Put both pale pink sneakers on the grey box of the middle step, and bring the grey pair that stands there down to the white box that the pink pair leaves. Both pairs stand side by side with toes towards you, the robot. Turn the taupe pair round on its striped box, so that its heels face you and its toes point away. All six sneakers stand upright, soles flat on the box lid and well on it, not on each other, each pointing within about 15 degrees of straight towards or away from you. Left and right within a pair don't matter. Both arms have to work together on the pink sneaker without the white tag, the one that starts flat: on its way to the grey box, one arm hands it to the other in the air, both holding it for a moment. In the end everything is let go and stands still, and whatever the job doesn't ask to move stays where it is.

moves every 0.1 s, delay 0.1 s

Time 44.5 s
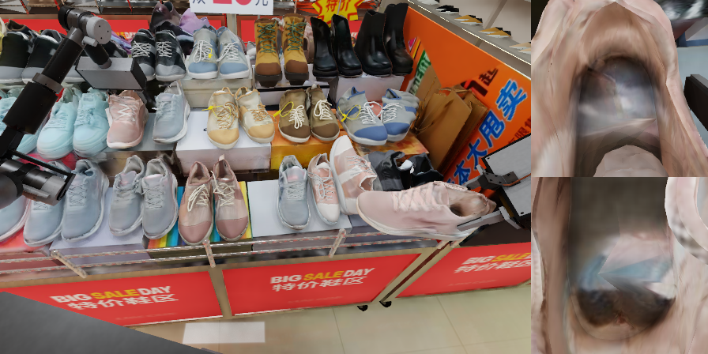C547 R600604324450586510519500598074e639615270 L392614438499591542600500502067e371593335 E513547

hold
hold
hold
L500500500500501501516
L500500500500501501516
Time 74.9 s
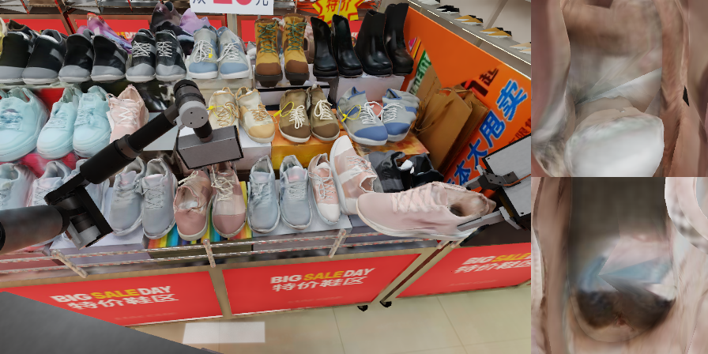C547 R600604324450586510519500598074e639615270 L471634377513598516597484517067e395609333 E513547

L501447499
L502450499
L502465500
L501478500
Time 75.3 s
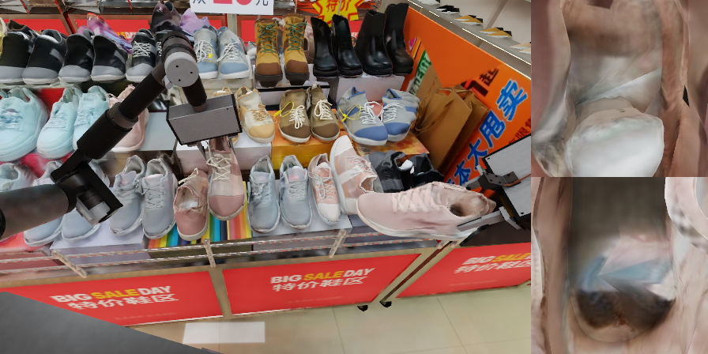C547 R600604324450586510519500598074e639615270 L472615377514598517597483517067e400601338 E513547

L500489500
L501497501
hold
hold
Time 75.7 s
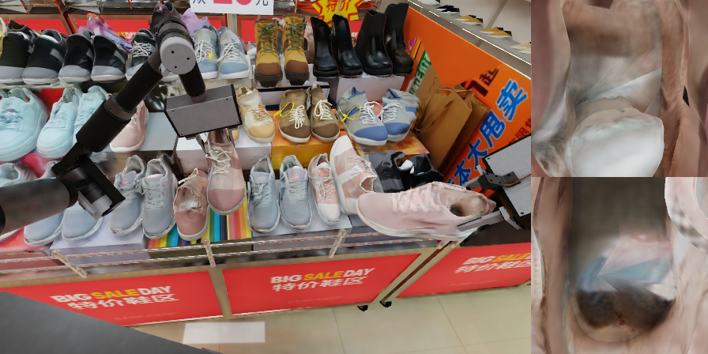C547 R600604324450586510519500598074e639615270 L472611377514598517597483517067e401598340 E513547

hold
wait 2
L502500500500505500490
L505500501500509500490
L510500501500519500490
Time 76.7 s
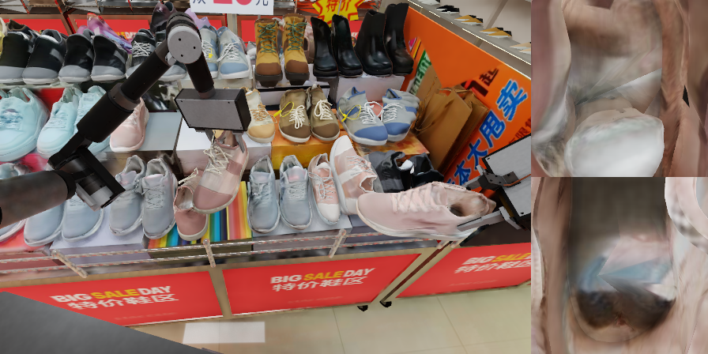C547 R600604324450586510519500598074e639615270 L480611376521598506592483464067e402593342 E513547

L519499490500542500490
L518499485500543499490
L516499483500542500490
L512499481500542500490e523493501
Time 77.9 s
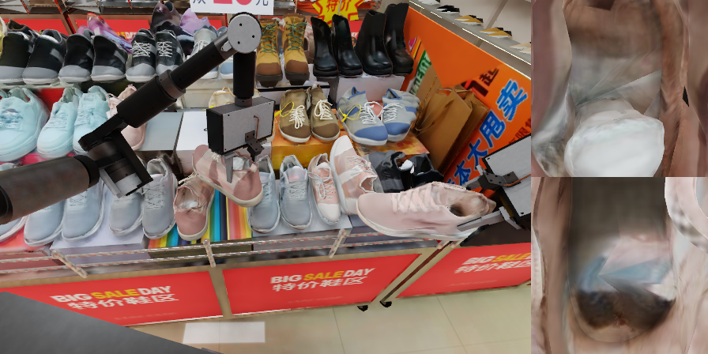C547 R600604324450586510519500598074e639615270 L487610350492597478420480443067e420583344 E513547

L482503487500540500490
L484512493500532500490e501517495
L487522497500524501490e501526492
L494535499499514500490
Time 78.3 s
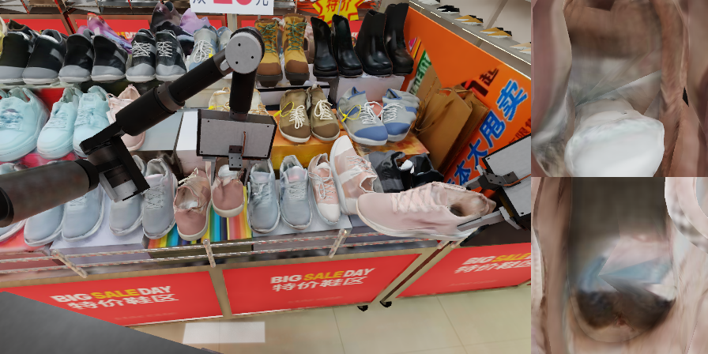C547 R600604324450586510519500598074e639615270 L480614346482597484403480486067e419586343 E513547

L497543504500505500490
L497545505
L497544505e495529488
L498538504e499528487
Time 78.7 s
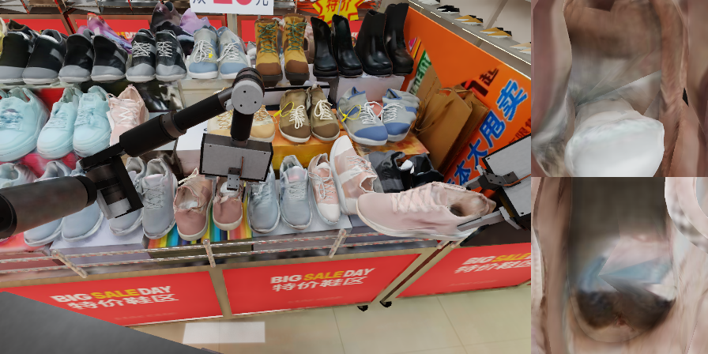C547 R600604324450586510519500598074e639615270 L479631348481597486402480495067e416596340 E513547

L500532502
L499522502
L499515501
L500508500e505513492
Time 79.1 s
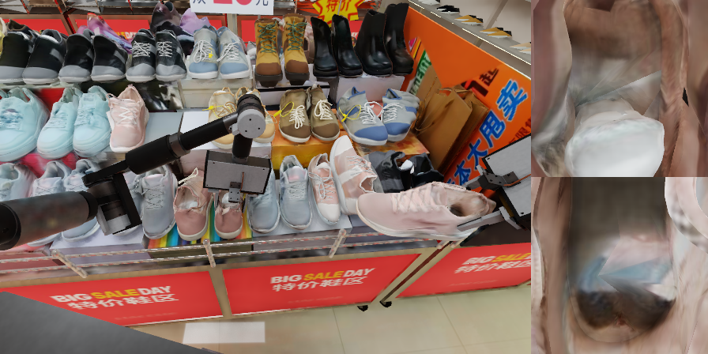C547 R600604324450586510519500598074e639615270 L479644350481597485402480494067e415604336 E513547

L500504500e507513491
L501503499
hold
hold
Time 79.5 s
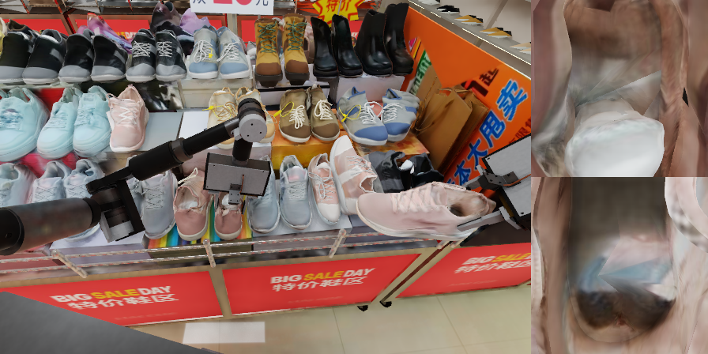C547 R600604324450586510519500598074e639615270 L479645350480597486402479495067e416607334 E513547

hold
L500501499500501500517
L500501499500500500517
L500500500500500500508
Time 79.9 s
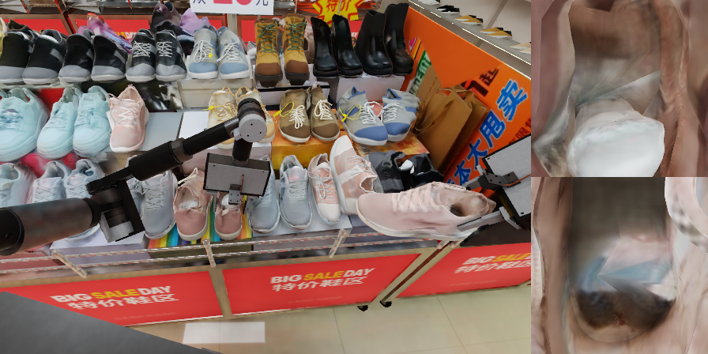C547 R600604324450586510519500598074e639615270 L478645350480597486402479495085e416607334 E513547

hold
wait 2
L501495501
L502490502
L504478503
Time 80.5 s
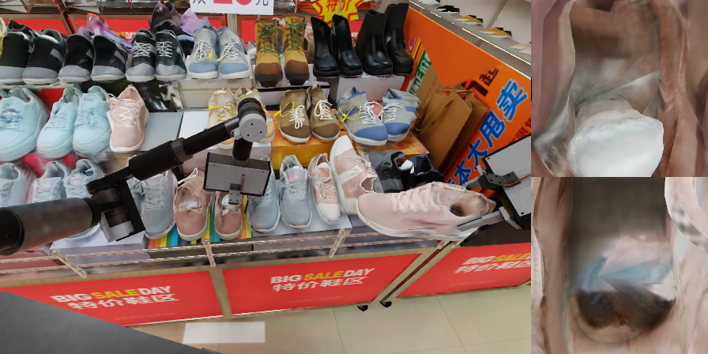C547 R600604324450586510519500598074e639615270 L479643350480597486402479495084e418605335 E513547

L507468505
L509460507500498500500e519480507
L510454508499497499500e521475508
R494500503 L514451508497491497500
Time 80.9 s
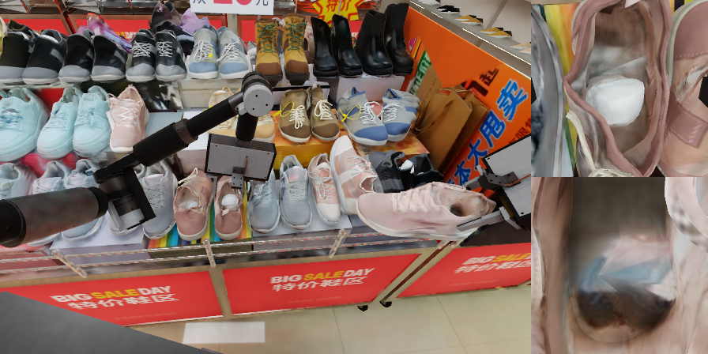C547 R600604324450586510519500598074e639615270 L481629352480597485402479494084e423599337 E513547

R488500506 L515449508496484496500
R477499511500500501490 L516452508494476494500
R467498516 L516457507492471492500
R457498521500499501490e468499519 L516456507492467490500
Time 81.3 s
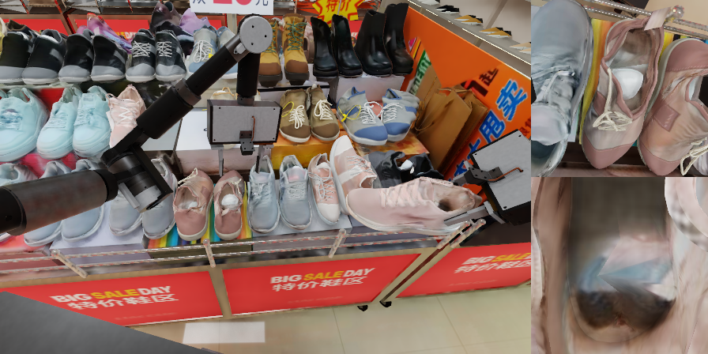C547 R592604327450586510520500598074e634614273 L488609355494596473407484466084e430589340 E513547

R450498524500499502490e463498520 L518454508492463488500
R447497524 L518456508494464487500e494496502
R448498524500500501490 L516459508496466487500e491500502
R450498523501500501490 L516461508498467487500
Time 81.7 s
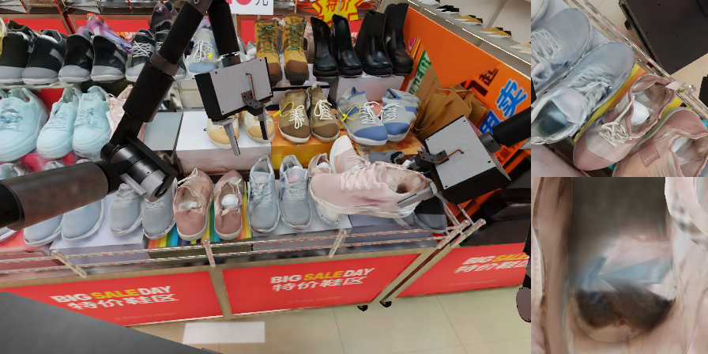C547 R569603340448585510520500598074e619612282 L496588359531590470442493419084e431586340 E513547

R452498521501499502490 L519462508499468487500
R450498522 L521475505500476490500
R449498524e460489514 L524488503500483493500e499506498
R455498521500500501490e462490511 L524500501500491496500e496503500
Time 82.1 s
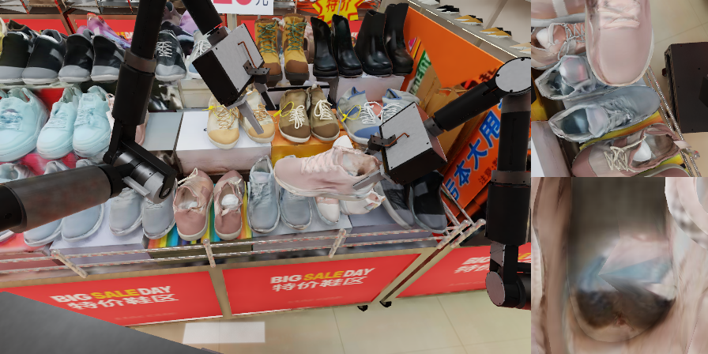C547 R551603349446584511520500598074e608609287 L504576361553583485475499403084e432589339 E513547

R459497517 L522508500501497499500
R473498511 L516507499
R484499506 L510505498
R493500503 L504503499e494498503
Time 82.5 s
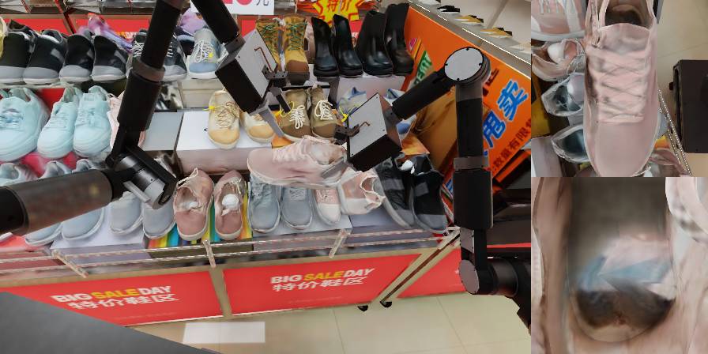C547 R536602356445583511520500598074e597605291 L513578361556582489480501402084e432590338 E513547

R498500501e494501499 Le493497503
Re495501499
hold
hold
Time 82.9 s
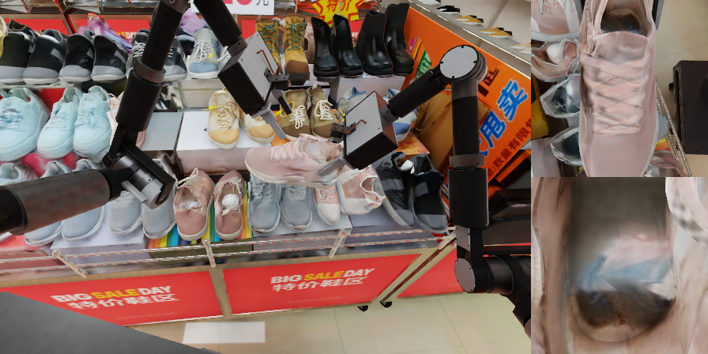C547 R535602356446583511520500598074e595605291 L513579361556582489480501402084e431590339 E513547

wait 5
L503503500
L505506500
L510513499499500501500
L514520498
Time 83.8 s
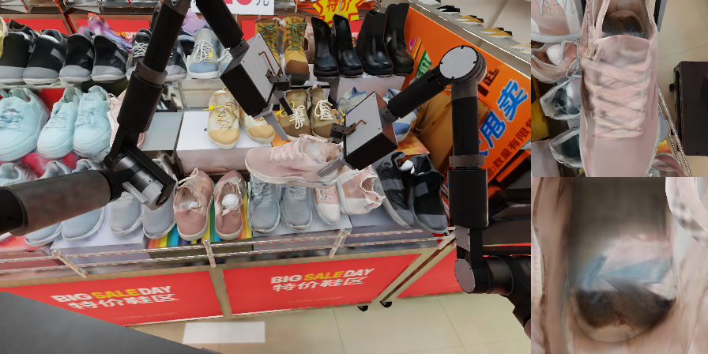C547 R535602356446583511520500598074e595605291 L515581361556582489481500402084e431591338 E513547

L517525496e494510498
L519529495e492510498
L515526496
L512521496
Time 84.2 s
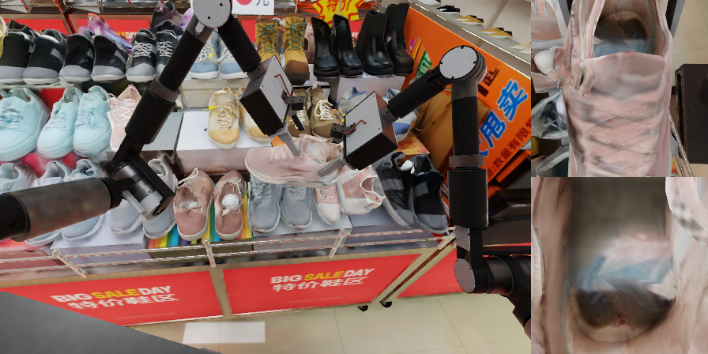C547 R535602356446583511520500598074e595605291 L522591360556582489480500402084e430595337 E513547

L509514497
L506509498e493499502
L503505499e491496505
L500503500
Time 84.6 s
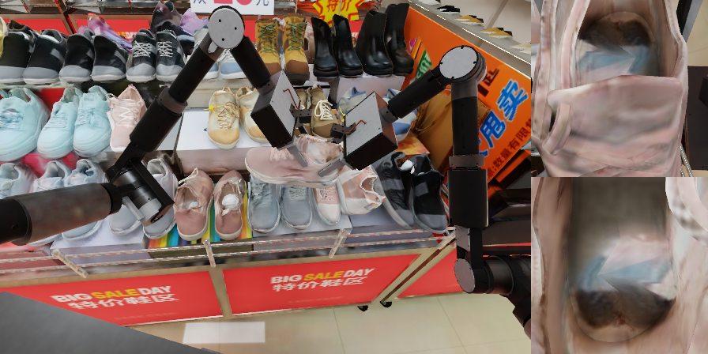C547 R535602356446583511520500598074e595605291 L526597359556582488480500402084e430597336 E513547

L500501501500500500460
L500500500500500500460
L500500500500500500460
L500500500500500500460
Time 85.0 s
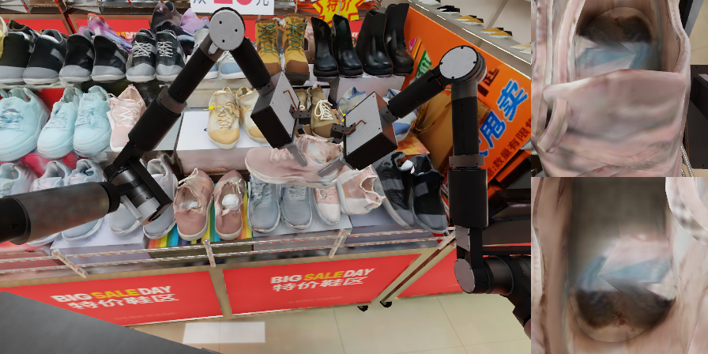C547 R535602356446583511520500598074e595605291 L526597359556582488480500402074e429597337 E513547

L500500500500500500460
hold
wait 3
R500500500500500501514
R500500500500500501509
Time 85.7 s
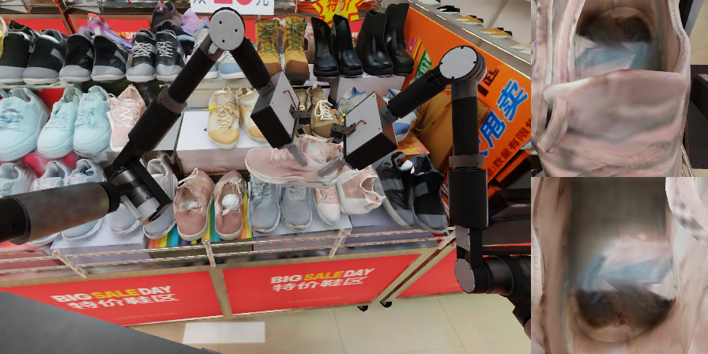C547 R535602356445583511520500598077e595605291 L526597359556582488480499402074e429597337 E513547

hold
hold
hold
hold
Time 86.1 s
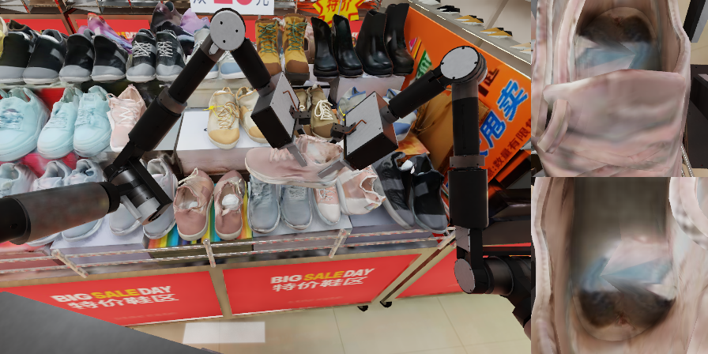C547 R535602356445583511520500598083e595605291 L526597359555582488480499402074e428597337 E513547

hold
R503496499 L496499501
R505492499 L491498502
R510485498 L481495504500499500490
R514479497 L473492506500498500490
R523476495 L465489511500493500490
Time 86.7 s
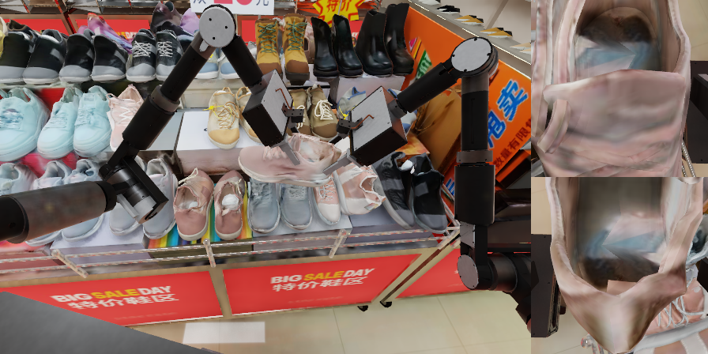C547 R539596355445583511519500598082e597603292 L518596360555583489481499402074e423597338 E513547

R531476491e508491504 L460487514500489500490e471499505
R541485487e512499499 L454483519501483500490e467498505
R546494482 L449480523501476501490
R552502479 L448480525501473501490
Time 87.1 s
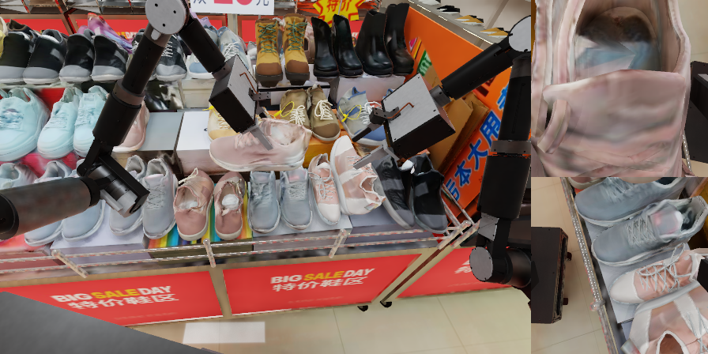C547 R555589349445583511519500598082e604601292 L499588368555583504508499400074e412597339 E513547

R556507477 L447480526502472501490
R548507480 L446485529501471501490
R538506484 L446489531501471500490
R527504489 L446495533501470500490
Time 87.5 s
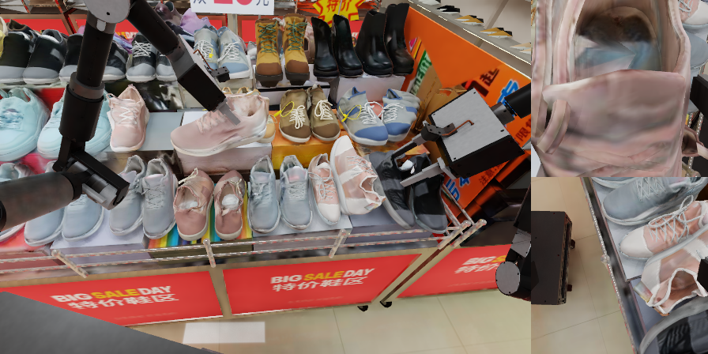C547 R574591341445582511519500598082e613605288 L479582379548584526545501411074e402595340 E513547

R517503493 L446499534500469500490
R508501497 L445501534500469500490
R502500500 L444502534500470500490
L446502532500471500490
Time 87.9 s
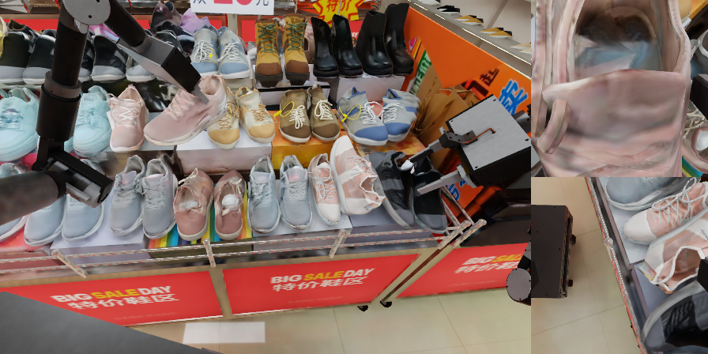C547 R580592338445583511520500598082e618607286 L452581395529583548585502447074e392595340 E513547

L448501529500472501490
L448502529500472501490
L447503529500471500490
L456512524500476500490
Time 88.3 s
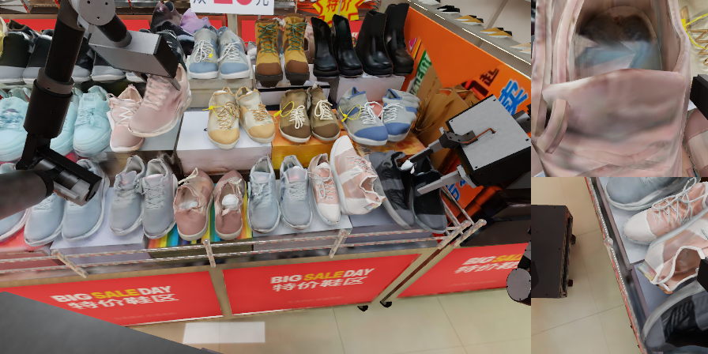C547 R580592338445583511520500598082e618607286 L432582407508583555599502483074e386594339 E513547

L465520520500481500490e485504495
L478532514499489500490e485513490
L488542509499495500490
L494544507
